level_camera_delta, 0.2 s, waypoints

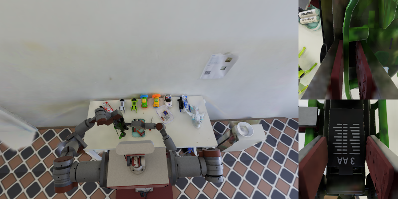R -193 1297 534, -95 27 17, 30 94 16, 31. L -262 1267 553, 30 94 15, -85 34 -41, 9. Camera 1410, 0 85 52, 100 0 0

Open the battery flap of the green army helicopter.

R500500501499498499487 L501503497499500500491
